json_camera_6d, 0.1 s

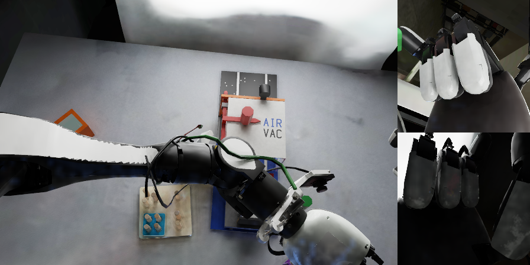R 302 35 512, -82 16 55, 8 98 -17, 25, tips 46 97 67, 50 45 72, 28 75 5, 41 72 -10, 52 72 -28. L 207 207 555, 11 75 66, 68 43 -60, 6, tips 36 -87 69, 37 -54 71, 22 -73 10, 36 -72 -4, 50 -71 -18. Camera 731, 0 -41 -91
{"right": {"position": [0.302, 0.035, 0.512], "rotation": [0.570, 0.100, 0.815, 0.076, 0.982, -0.174], "gripper": 0.025, "thumb": [0.046, 0.097, 0.067], "index": [0.050, 0.045, 0.072], "middle": [0.028, 0.075, 0.005], "ring": [0.041, 0.072, -0.010], "little": [0.052, 0.072, -0.028]}, "left": {"position": [0.207, 0.207, 0.555], "rotation": [0.728, -0.510, 0.458, 0.677, 0.429, -0.599], "gripper": 0.006, "thumb": [0.036, -0.087, 0.069], "index": [0.037, -0.054, 0.071], "middle": [0.022, -0.073, 0.010], "ring": [0.036, -0.072, -0.004], "little": [0.050, -0.071, -0.018]}}

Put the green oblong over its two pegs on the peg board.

{"right": {"position": [0.241, 0.027, 0.518], "rotation": [0.421, 0.133, 0.897, 0.060, 0.983, -0.174], "gripper": 0.041, "thumb": [0.046, 0.099, 0.068], "index": [0.050, 0.043, 0.073], "middle": [0.028, 0.075, 0.005], "ring": [0.041, 0.072, -0.010], "little": [0.052, 0.072, -0.028]}, "left": {"position": [0.157, 0.164, 0.538], "rotation": [0.557, -0.637, 0.533, 0.785, 0.195, -0.588], "gripper": 0.000, "thumb": [0.036, -0.087, 0.069], "index": [0.037, -0.054, 0.071], "middle": [0.022, -0.073, 0.010], "ring": [0.036, -0.072, -0.004], "little": [0.050, -0.071, -0.018]}}
